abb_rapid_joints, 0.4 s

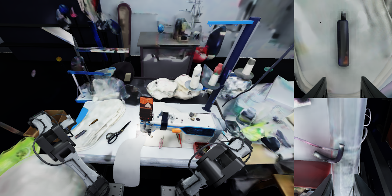R joints -57 98 66 -60 -7 31, 171 -443 57, 8 9 -99, -100 -3 -8, 24. L joints 54 123 107 -75 20 94, 290 505 96, 26 -22 -94, -64 -77 1, 38. Camera -120 -37 882, 70 4 -71, 5 -100 0
T_ROB_R: MoveAbsJ [-57.5,98.3,66.1,-59.8,-6.7,30.7], vmax, fine, tool0;
T_ROB_R: g_MoveTo 24.3;
T_ROB_L: MoveAbsJ [53.5,122.9,106.7,-75.4,19.7,93.6], vmax, fine, tool0;
T_ROB_L: g_MoveTo 37.6;

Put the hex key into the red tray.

T_ROB_R: MoveAbsJ [-57.8,105.6,71.6,-63.1,-5.3,39.5], vmax, fine, tool0;
T_ROB_R: g_MoveTo 25.2;
T_ROB_L: g_MoveTo 38.4;
